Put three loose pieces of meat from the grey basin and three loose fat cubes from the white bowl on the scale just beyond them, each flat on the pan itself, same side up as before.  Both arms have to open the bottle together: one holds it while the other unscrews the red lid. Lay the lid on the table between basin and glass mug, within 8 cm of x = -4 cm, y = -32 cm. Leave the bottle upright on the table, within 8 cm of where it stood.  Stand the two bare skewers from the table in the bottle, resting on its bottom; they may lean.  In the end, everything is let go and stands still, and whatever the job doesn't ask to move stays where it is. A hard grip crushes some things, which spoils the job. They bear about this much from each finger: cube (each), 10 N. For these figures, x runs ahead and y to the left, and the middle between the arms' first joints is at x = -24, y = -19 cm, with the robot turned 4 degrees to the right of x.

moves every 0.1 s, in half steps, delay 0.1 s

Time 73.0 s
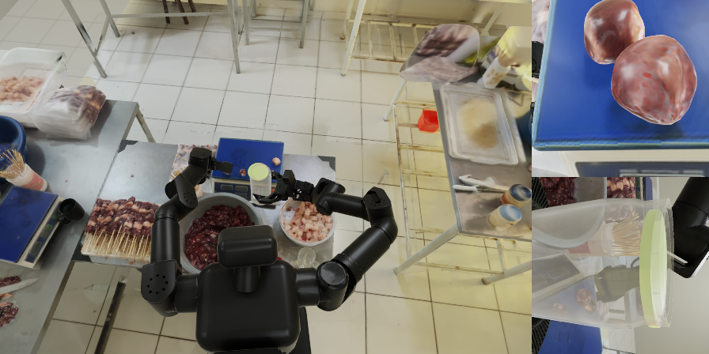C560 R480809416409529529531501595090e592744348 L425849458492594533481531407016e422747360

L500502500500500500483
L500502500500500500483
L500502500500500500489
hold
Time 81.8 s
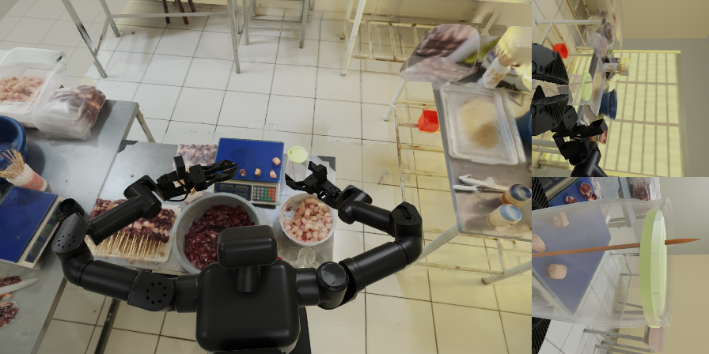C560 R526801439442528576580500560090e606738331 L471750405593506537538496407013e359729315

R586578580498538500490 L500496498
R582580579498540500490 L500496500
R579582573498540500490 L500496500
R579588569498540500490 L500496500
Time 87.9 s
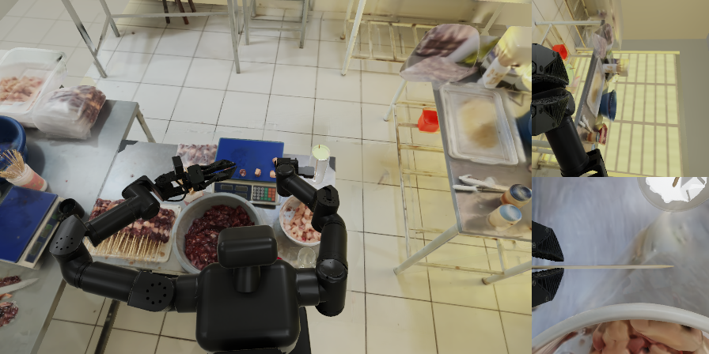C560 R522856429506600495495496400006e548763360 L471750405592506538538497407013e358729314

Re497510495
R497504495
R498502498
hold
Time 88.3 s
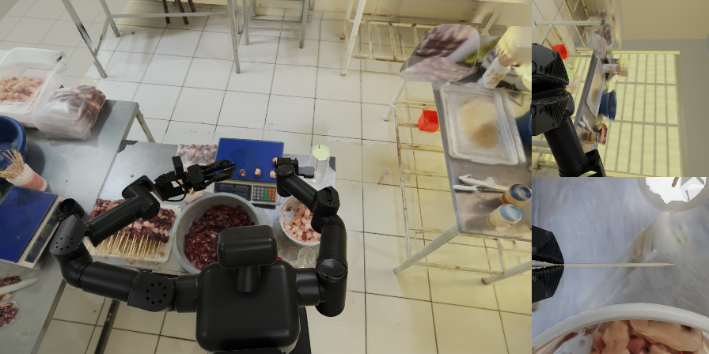C560 R522856429506600495494496400002e548764360 L471750405592506538538497407013e358729314

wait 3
R520498501498502500498
R539494507498504500498
R571496514500508498498
R590498522502512498498
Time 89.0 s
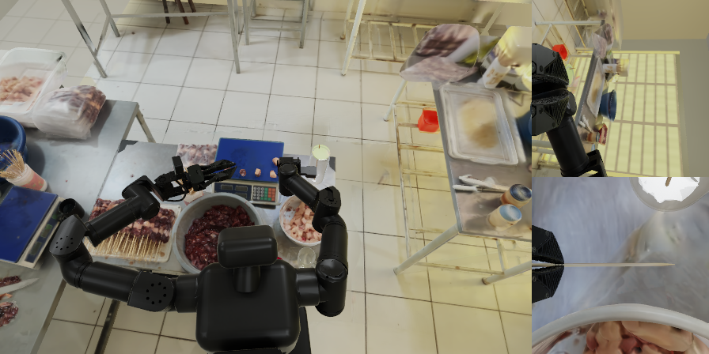C560 R526856430506600494494494400003e550763360 L471750405592506538538497407013e358729314

R580496520502510498498
R565496513500508498498
R535498508500504498514
R519498507500502498506
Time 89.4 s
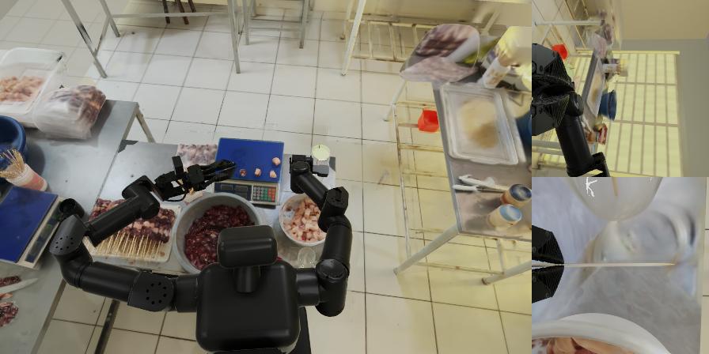C560 R539856432505600494488495401003e555762359 L471750405592506538538497407013e358729314

R507496505
R504496503
R504496503
R504498503
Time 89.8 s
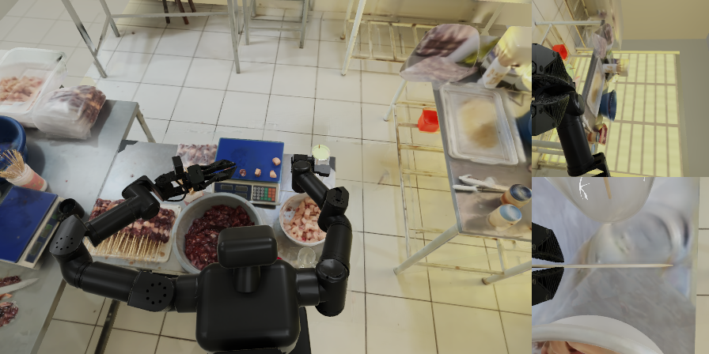C560 R540856433506600494488495401007e555762359 L471750405592506538538497407013e358729314

R504498501
R510478504510502502500
R517458507518504501500
R549448509530506503500
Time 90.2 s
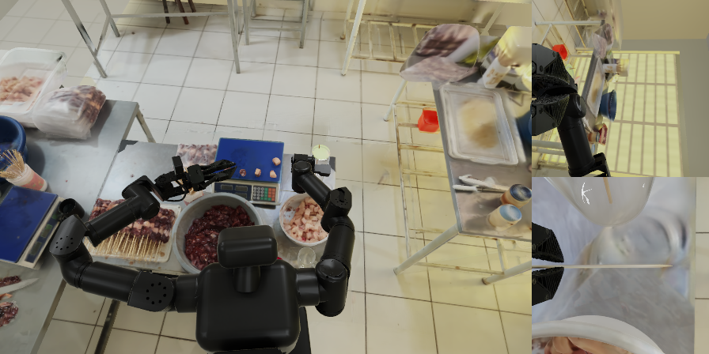C560 R540853434505600499487499401007e560762357 L471750405592506538538497407013e358729314

R568446508539508507500
R591470490529506507507
R598492476517504509507e591516422
R592524471497500508506e552514448
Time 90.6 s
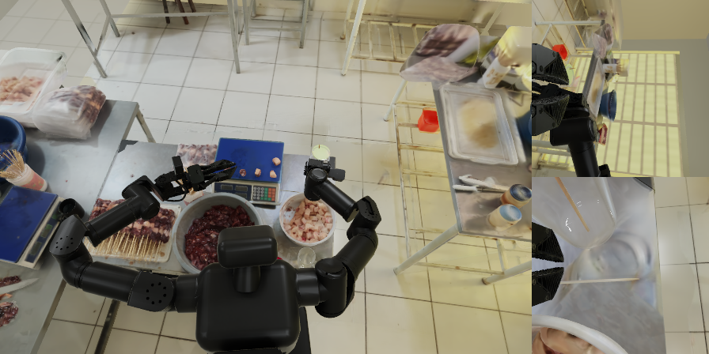C560 R553844435501598521483521404009e581763347 L471750405592506538538497407013e358729314

R585550468483496505500
R563552476477494502500
R545544486478492500500
R516522499488494500500
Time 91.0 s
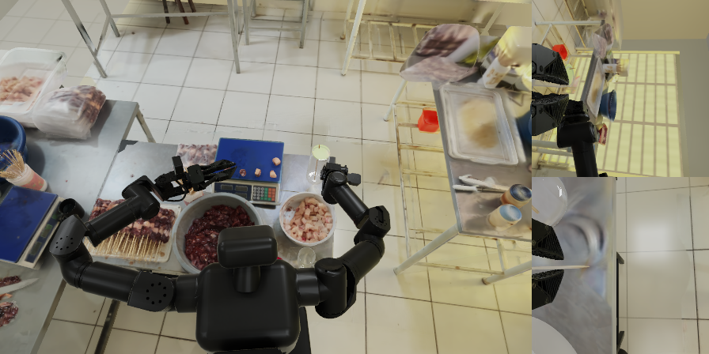C560 R567853429497599510486509401013e586764342 L471750405592506538538497407013e358729314

R503504505
R497498504
hold
hold
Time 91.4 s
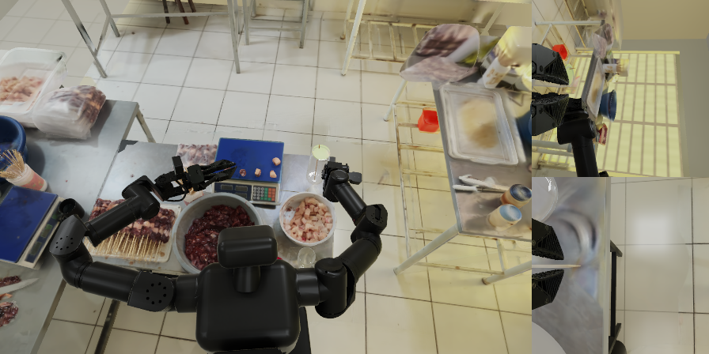C560 R568854429496600506488506401013e583764345 L471750405592506538538497407013e358729314

hold
R492500501494502511500
R484502499490502523500
R493502505495502515500
R501504504
R498508502e486518498
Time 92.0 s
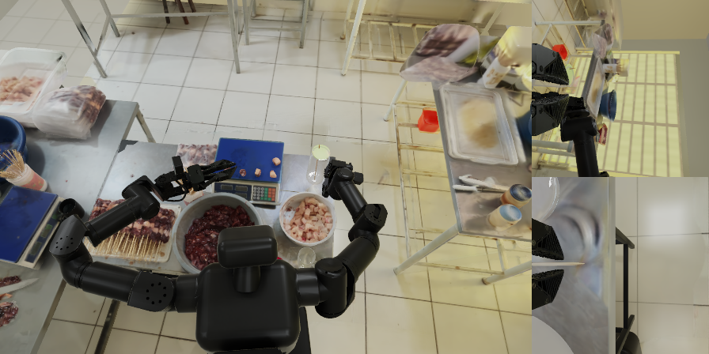C560 R567855429487599502487500401013e582764346 L471750405592506538538497407013e358729314

R498510502e484520497
R493512495
R497508495
R500504498500500502487
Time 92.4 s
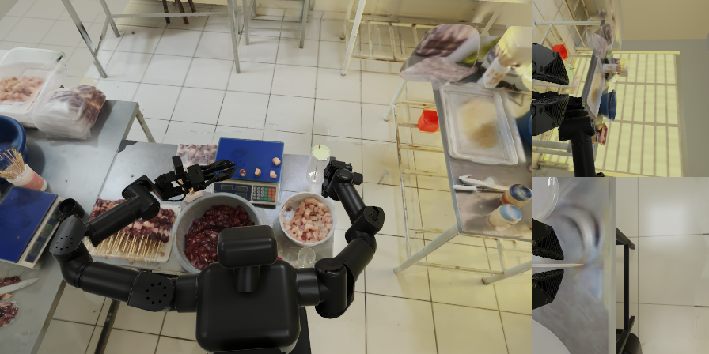C560 R566856429487599502487500401013e580766346 L471750405592506538538497407013e358729314

R500504500500500500487
R502502500500502500491
hold
hold
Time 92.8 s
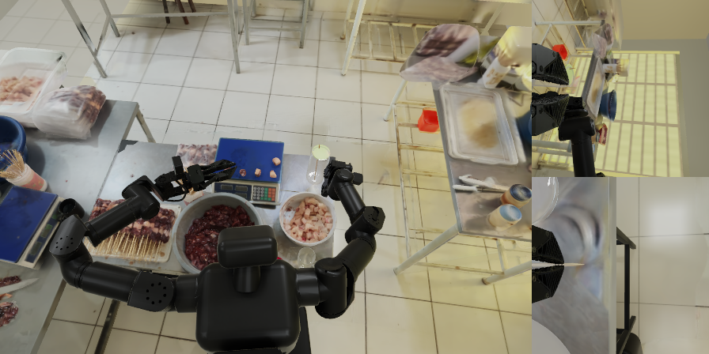C560 R566856429486599502487500401002e580766346 L471750405592506538538497407013e358729314

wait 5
R517498495498516500498
R532492493498532500498
R527448495500526500498
R513408498502512500498
R505400505
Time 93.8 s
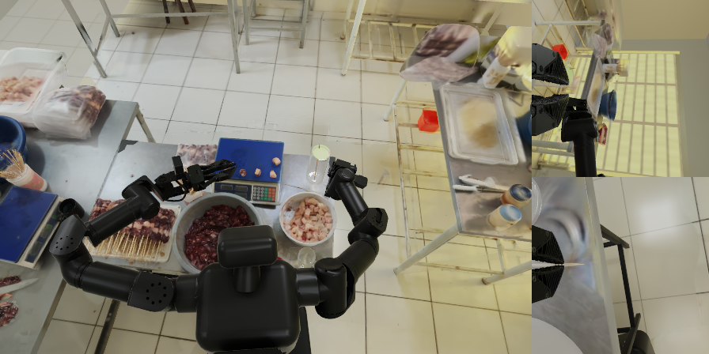C560 R571851428487599503470499404002e583765344 L471750405592506538538497407013e358729314

R505414507
R503448507
R503478507
R500494502
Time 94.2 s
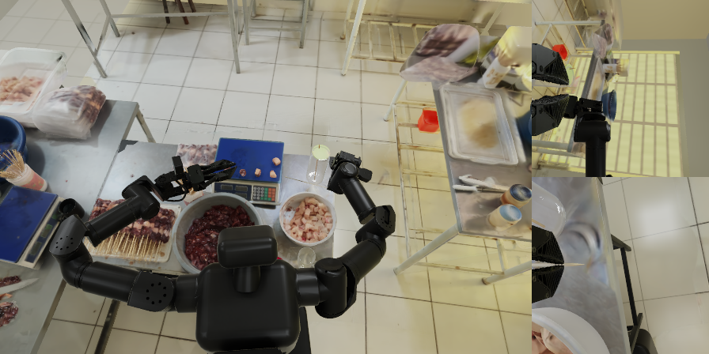C560 R571838428487599504470500405002e588761343 L471750405592506538538497407013e358729314

R500496502
R500496502
R500496502
R500496500
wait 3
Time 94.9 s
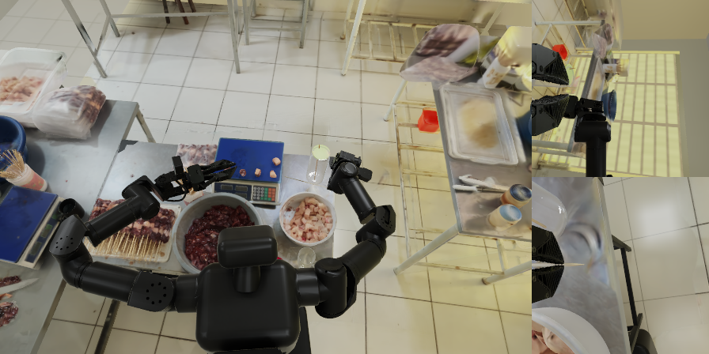C560 R571837428487599504470500405002e588761343 L471750405592506538538497407013e358729314

hold
R502470500
R502440500
R504400511518494489498
R505376515532490479498
R506378513548482468498
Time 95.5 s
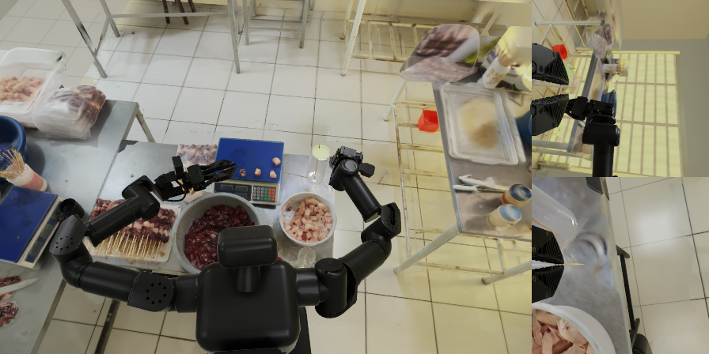C560 R572823429492599511472508404002e593757340 L471750405592506538538497407013e358729314

R508392514558478461498e564452446
R503408507556474457498e556452447
R507410505555474455498
R500406510553472452498
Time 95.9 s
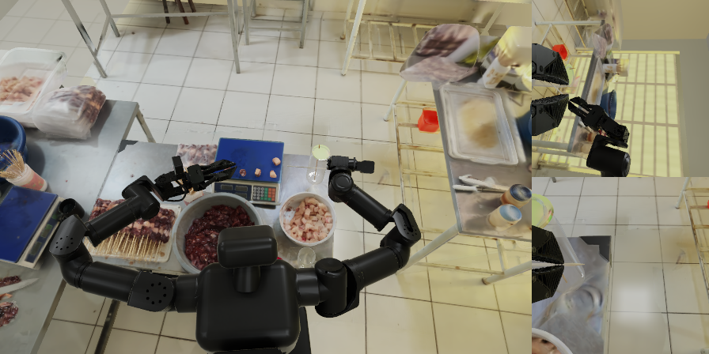C560 R573800434514585551495552415002e604749331 L471750405592506538538497407013e358729314

R500412510547472451498
R491402517531468449498
R486390522518468446498
R484372534503472448498
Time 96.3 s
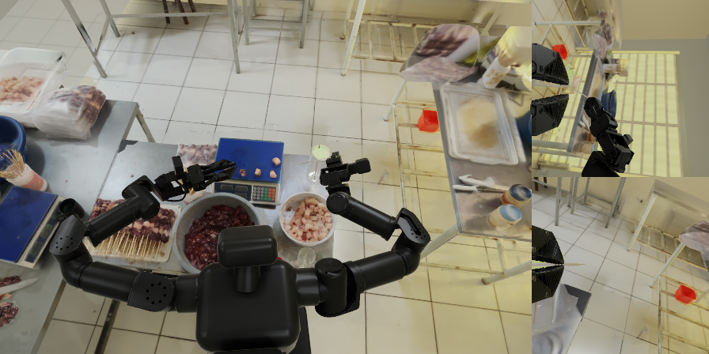C560 R572780438526558577535569436002e608743326 L471750405592506538538497407013e358729314

R480370535488476451498
R481354541496476455498
R480346543504474456498
R483362540513468449498e498446512
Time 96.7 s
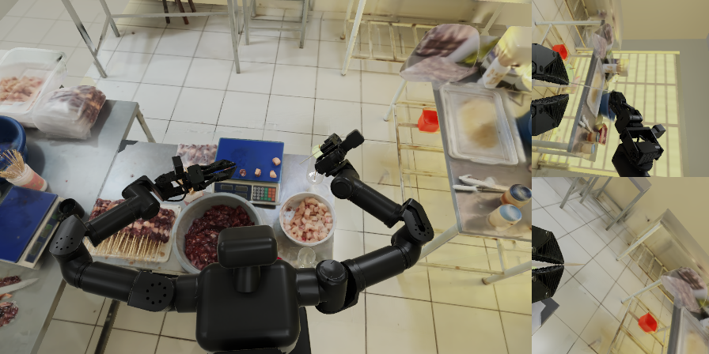C560 R569755444531552580568546443002e607736330 L471750405592506538538497407013e358729314

R481370541521462447498e507450495
R488416534524460443498
R490450533524460443498
R494510521514470454498
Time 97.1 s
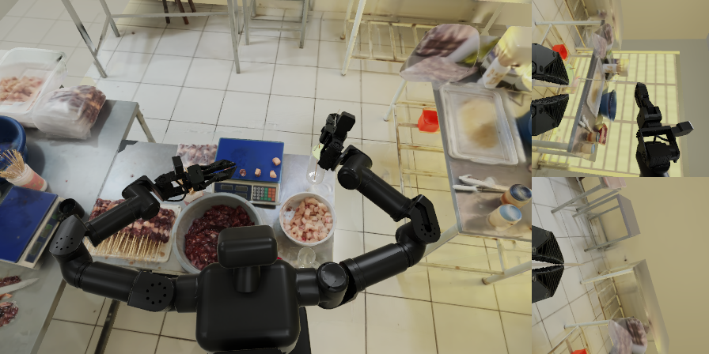C560 R564733452521527594594519473002e608728330 L471750405592506538538497407013e358729314

R495534515510478465498
R497538508503488480498
R500524500497498493498
R500508500
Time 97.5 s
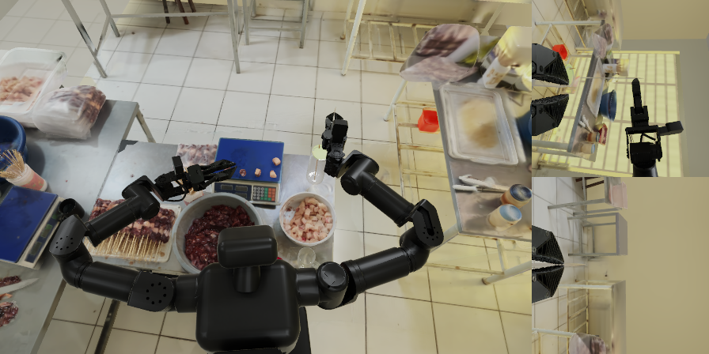C560 R563736455514517598599500486002e610729326 L471750405592506538538497407013e358729314

R498504500
hold
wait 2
R494530499
R490558496500498502498
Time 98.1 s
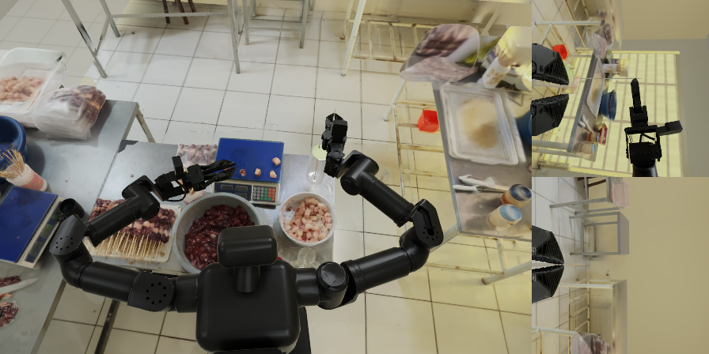C560 R563737455514517598599500486002e610729326 L471750405592506538538497407013e358729314

R489606494
R493628493
R495646491
R499646492
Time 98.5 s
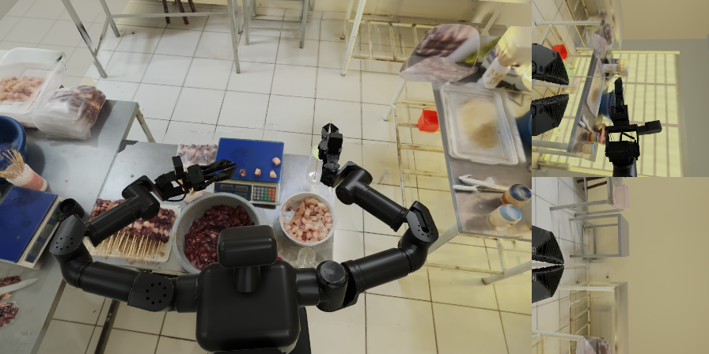C560 R561754454513516598599501487002e609734326 L471750405592506538538497407013e358729314

R499646492
R499644492
R497634491
R499622492
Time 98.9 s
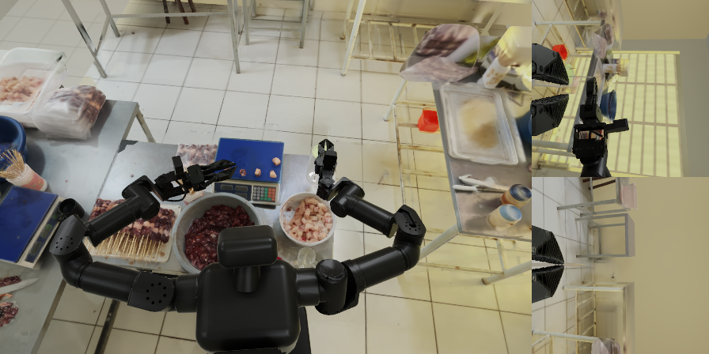C560 R561780454513516598599501487002e607743328 L471750405592506538538497407013e358729314

R499588492
R499562494
R500530498500500500520
R500516498500500500520
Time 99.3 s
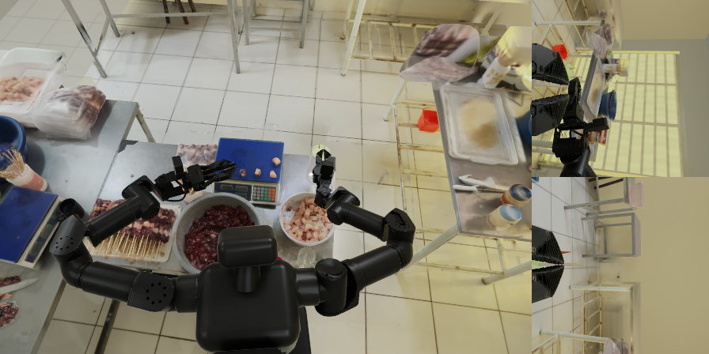C560 R561794453513517598599501487003e604749330 L471750405592506538538497407013e358729314

R500506498500500500517
R500504498498500500507
R500504498
hold
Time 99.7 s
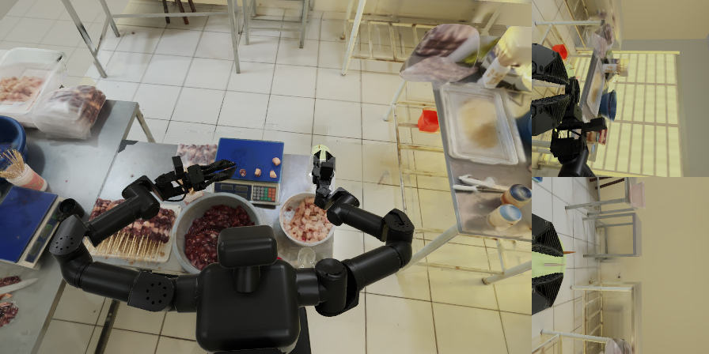C560 R561796453513518598599501487021e604750330 L471750405592506538538497407013e358729314

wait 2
R500466486
R497432473
R492422430
R487436390
